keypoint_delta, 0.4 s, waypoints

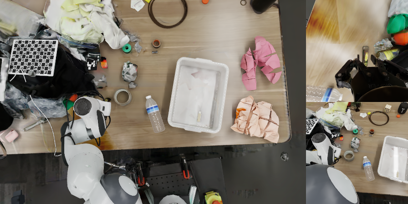R -288 1314 98, -4 100 6, -64 -7 77, 48. Camera 1352, 0 100 10, 100 0 0

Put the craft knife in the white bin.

R499519505493501507496499497
